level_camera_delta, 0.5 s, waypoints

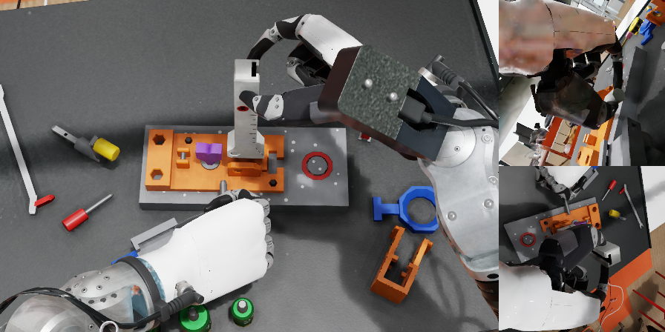R -3 555 316, -86 50 2, 2 -1 100, 22, tips 11 85 182, 0 123 182, -11 82 116, -28 85 117, -46 87 119. L -25 715 227, -3 80 60, -100 1 -6, 15, tips 6 -86 182, -4 -119 178, -16 -83 118, -33 -83 117, -51 -87 118. Camera 769, 0 92 39, 100 0 0

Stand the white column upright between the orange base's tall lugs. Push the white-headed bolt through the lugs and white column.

R500500500500500500478t500500500i500500500 L512506503508503498485t500500500
